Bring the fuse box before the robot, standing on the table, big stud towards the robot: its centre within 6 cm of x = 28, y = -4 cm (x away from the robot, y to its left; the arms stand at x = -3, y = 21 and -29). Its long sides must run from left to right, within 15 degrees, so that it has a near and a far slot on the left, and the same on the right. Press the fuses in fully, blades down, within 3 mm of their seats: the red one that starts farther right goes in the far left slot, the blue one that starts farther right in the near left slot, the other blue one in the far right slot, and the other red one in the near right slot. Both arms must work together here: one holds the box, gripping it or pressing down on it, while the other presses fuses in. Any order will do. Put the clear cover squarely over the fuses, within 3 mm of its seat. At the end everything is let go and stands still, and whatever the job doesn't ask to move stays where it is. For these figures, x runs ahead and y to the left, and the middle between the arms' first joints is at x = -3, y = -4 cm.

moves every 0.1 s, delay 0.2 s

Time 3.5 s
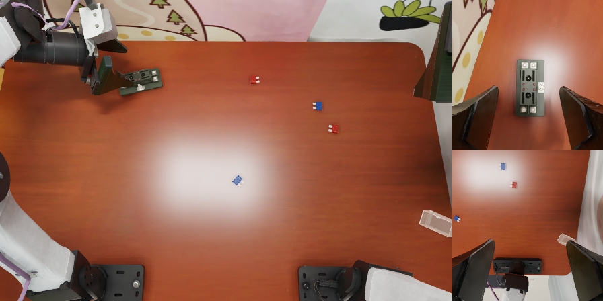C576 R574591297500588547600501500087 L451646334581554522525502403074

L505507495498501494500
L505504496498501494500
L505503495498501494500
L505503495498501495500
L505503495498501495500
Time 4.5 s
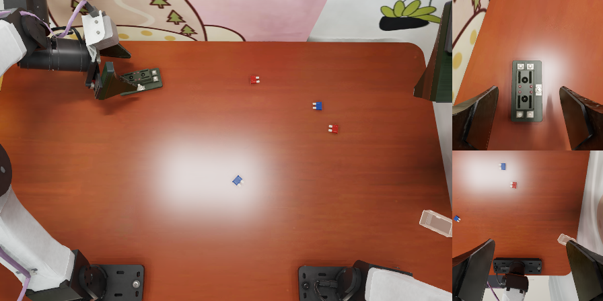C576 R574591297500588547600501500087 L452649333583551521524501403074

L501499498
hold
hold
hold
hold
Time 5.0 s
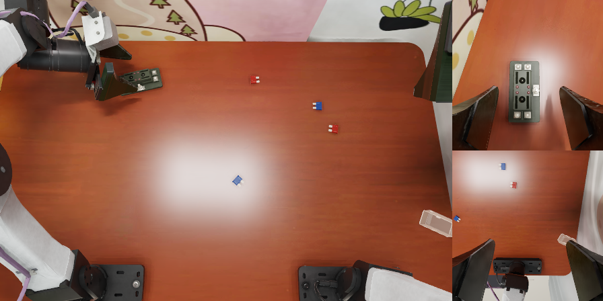C576 R574591297500588547600501500087 L453649332584551520524499403074

L500499502
L499499502
L499499502
L499499502
L499499502
L499499502
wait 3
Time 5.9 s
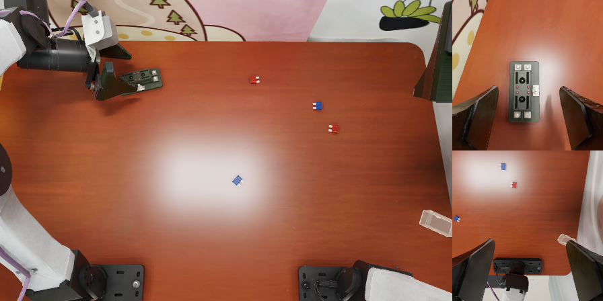C576 R574591297500588547600501500087 L452648333584551520524499403074

hold
R500508496493496500492
R501516492485493500492
R502529485481489499484
R503536477480486499484
R502530474484488499484
R505530473486487498492
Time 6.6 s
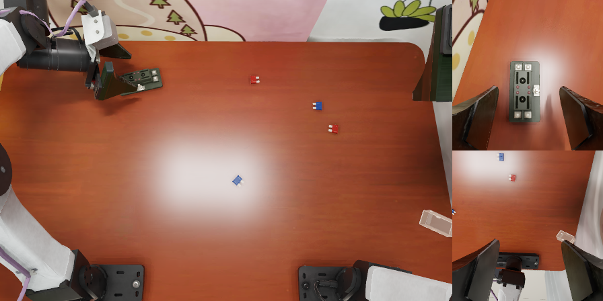C576 R574599297497594535600501507067 L452648333584551520524499403074

R507529472487485497500
R507524474489487497500
R510522475491485496500
R512523475493484496500
R512520477494486496500
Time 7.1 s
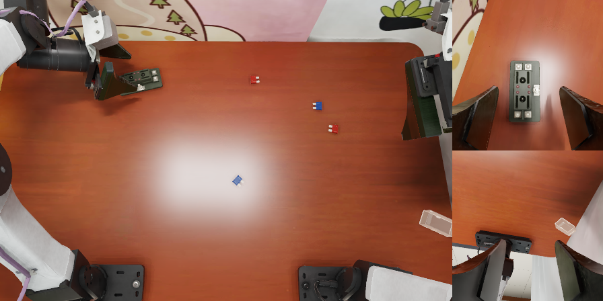C576 R575613289493598516598504521060 L452649333584551520524499403074

R514521476493485495500
R517523476492483493500
R515520476493485494500
R518521475492484493500
R520522475493482492500
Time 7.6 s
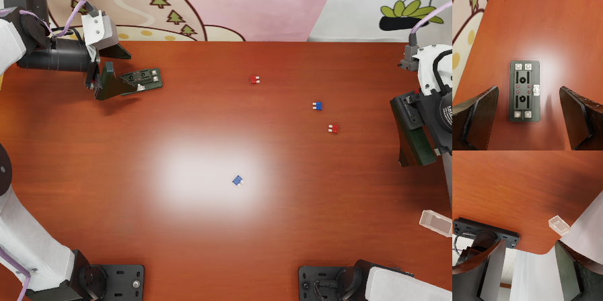C576 R579625281493600504593505537060 L452649333584551520524499403074

R518518477493484493500
R520519476493483492500 L500503508504499500500
R524521476493482492500 L500506516507498501500
R521518476493484492500 L500506518508498501500
R524518476493482492500 L501514511504498500500
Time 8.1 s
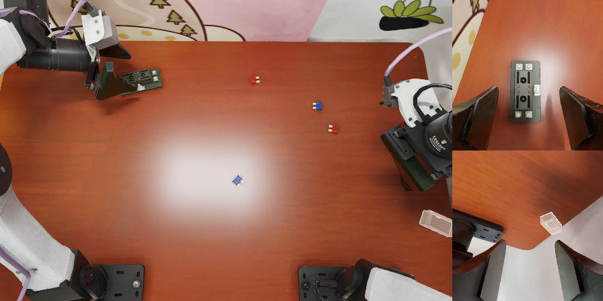C576 R584636273499600495585504553060 L452649334583551522525502403074

R526518477493480491500 L503520503
R524515478493483492500 L504521498498500499500
R525514478492481491500 L506522495497500499500
R526512481493480490500 L507520495
R523509481493483491500 L507516495498501499500
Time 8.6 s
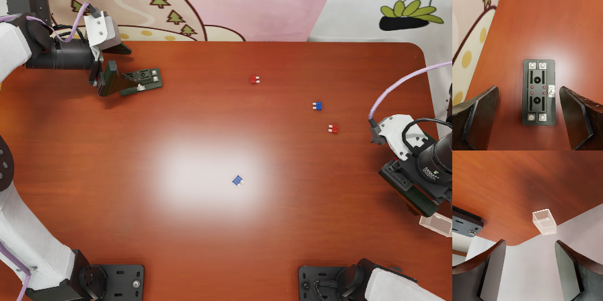C576 R591646266507599488574503567060 L452653337583550524526504404074

R522506484493482490500 L507516494
R521503487494482490500 L506516494
R519503486493482491500 L506514494498501499500
R516499489495487493500 L505511494
R515498490495487492500 L506511494
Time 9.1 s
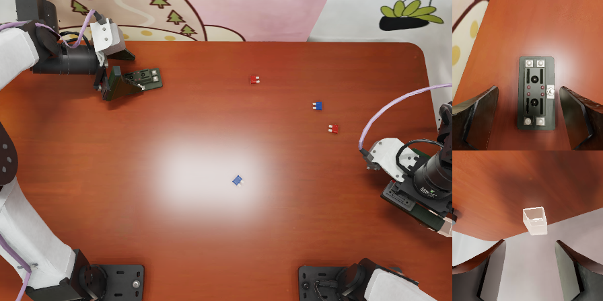C576 R598652261518597485559501581060 L452657337583550524526503403074

R513497490494487492500 L506510494
R512498488493486492500 L506510493498501499500
R512497489493487492500 L506511493
R512497489495490494500 L506512492
R512497490496494495500 L506512491497500499500
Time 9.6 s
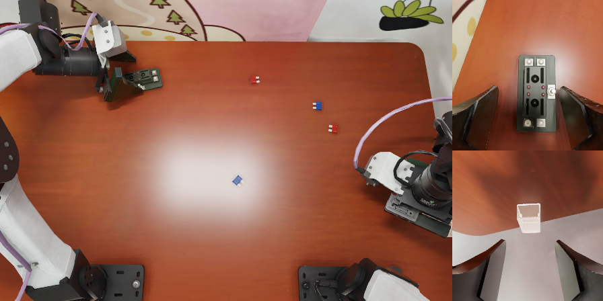C576 R601653260527595486547500588060 L452659337583551523526502403074

R510496490496496496500 L506511491
R507496491496497497500 L505509492
R504496491496498497500 L505507494
R503495491496498497500 L505506494
R502495490495499498500 L505507494
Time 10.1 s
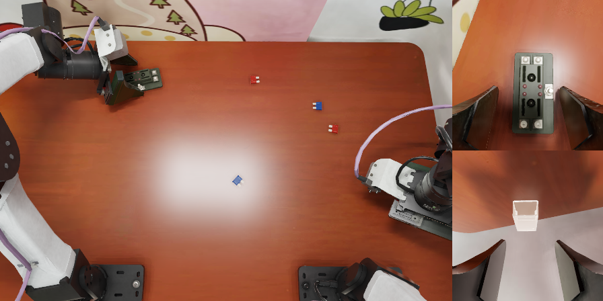C576 R604654259529595488543498590060 L452661336583551523526501403074

R502495490495499498500 L505507494
R501496491496499498500 L504505495
R500497491496499499500 L503504496
R499498492496500500500 L503504495
R498500494497500501500 L502504496
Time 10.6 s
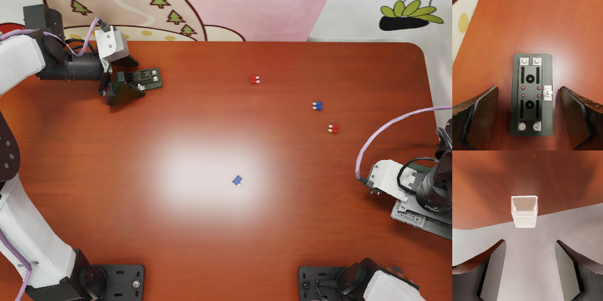C576 R605653259532594487542498591060 L453661335584549523526501403074

R498501496 L501504496
R499501499 L500504496498501502500
L499504496498500502500
L499504496498500502500
L499504496498500502500
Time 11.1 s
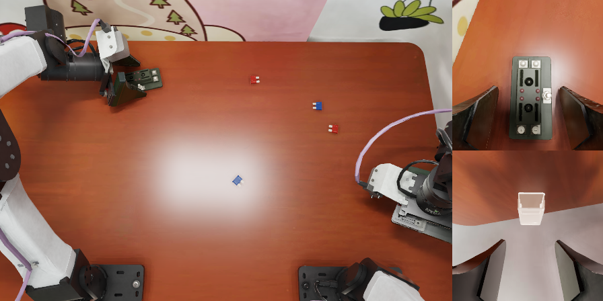C576 R605653257532593484542501591060 L454661335584548523526501403074

L499502496498500502500
L499500496498500502500
L499500496498500502492
L499500496498500502492
L499500496498500502484
L498500496498500502484
L498500496498500502484
L497500496498500502484
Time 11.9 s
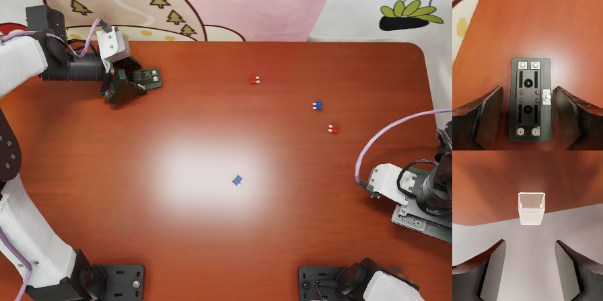C576 R605653257532593484542501591060 L454661335585548523525501403054

L497500496498500502484
L497500497498500502484
L497500497498500502492
L497500497498500502492
L498500497498500502492
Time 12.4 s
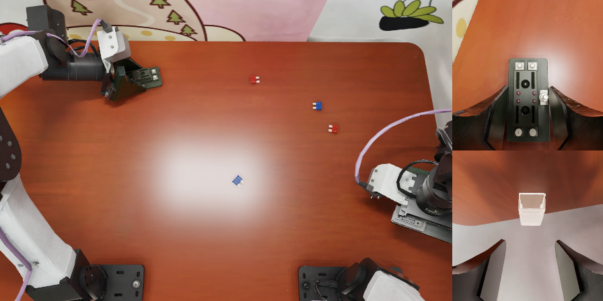C576 R605653257532593484542501591060 L454661335585548523525501403047

L498500497
L498500497
L498500497
L498490497
L498480497
L507472493499502501490
L516465491501505501490
L528464489504507499490
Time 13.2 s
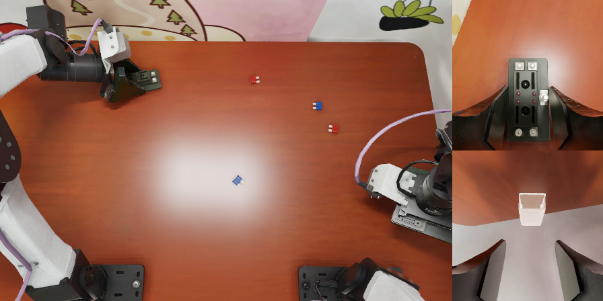C576 R605653257532593484542501591060 L454661332583552519525496403047

L537463489507508497490
L538465490509507495490
L539471489509506494490
L540475491509505493490
L539477495511504493490
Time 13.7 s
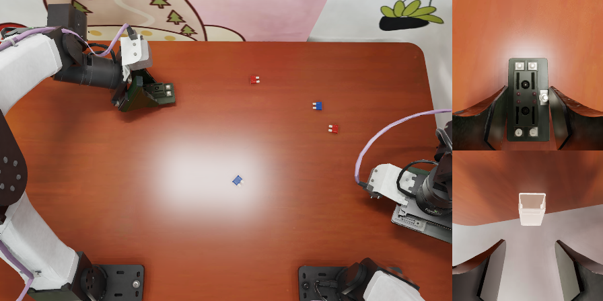C576 R605653257532593484542501591060 L466657321582557507514491401047

L541476499512504492490
L542475500513504492490
L541474502513504491490
L542474501512504491490
L544475501512504490490
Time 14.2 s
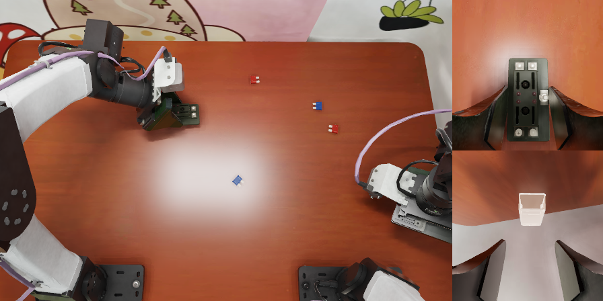C576 R604653257532593484542501591060 L480658310582558499506489401047

L543475501512504490490
L541481503512505490490
L538487505512506489490
L528487512512504489490
L519487515510502489490
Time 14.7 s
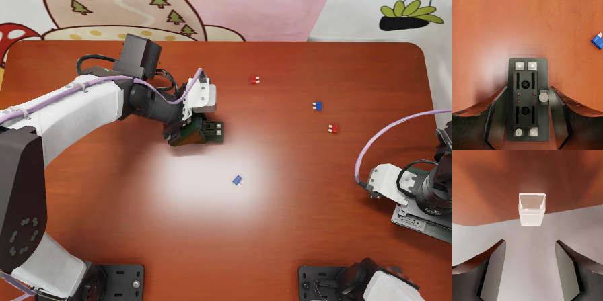C576 R604653257532593484542501591060 L493659302581558493499489401047

L513486518509501489490
L511486517508501490490
L511487516508501490490
L511487515507501490490
L511490515507501490490
